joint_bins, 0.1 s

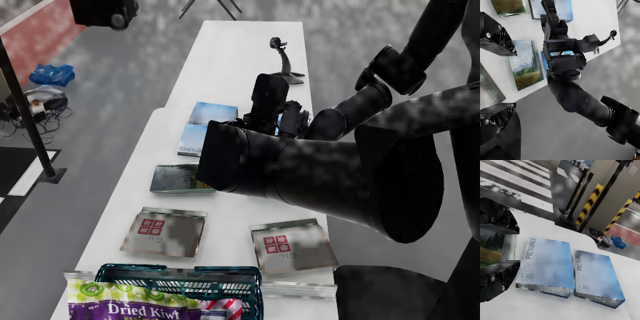R joints 169 -161 -140 -86 -80 -49 -51, 517 -294 114, 71 -45 -54, -67 -23 -70, 38. L joints 85 138 62 -94 56 -6 -51, 377 2 278, -33 -73 -60, -91 41 0, 68. Camera 443 616 764, 2 -78 -63, -100 -3 0

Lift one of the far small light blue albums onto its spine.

125 113 120 138 89 106 175 99 128 128 128 128 128 128 128 177
